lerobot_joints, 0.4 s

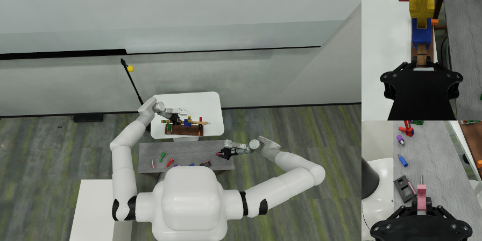R joints 71 69 -123 -88 47 -17 40, 281 -237 146, 1 73 -69, 98 -14 -14, 12. L joints -70 15 97 -42 -34 5 -57, 515 28 175, -3 -50 -87, -100 9 -1, 16. Camera 37 14 1368, 38 0 -93, -4 -100 -2
{"right_j1.pos": 71.2, "right_j2.pos": 69.1, "right_j3.pos": -122.8, "right_j4.pos": -88.4, "right_j5.pos": 47.2, "right_j6.pos": -16.6, "right_j7.pos": 39.5, "right_grip.pos": 16, "left_j1.pos": -70.1, "left_j2.pos": 15.5, "left_j3.pos": 97.0, "left_j4.pos": -42.2, "left_j5.pos": -34.0, "left_j6.pos": 4.6, "left_j7.pos": -57.4, "left_grip.pos": 23}

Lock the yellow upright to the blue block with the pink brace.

{"right_j1.pos": 66.1, "right_j2.pos": 69.8, "right_j3.pos": -116.7, "right_j4.pos": -97.2, "right_j5.pos": 60.0, "right_j6.pos": -7.4, "right_j7.pos": 28.6, "right_grip.pos": 0, "left_j1.pos": -69.9, "left_j2.pos": 15.5, "left_j3.pos": 97.0, "left_j4.pos": -42.1, "left_j5.pos": -34.0, "left_j6.pos": 4.6, "left_j7.pos": -57.3, "left_grip.pos": 0}
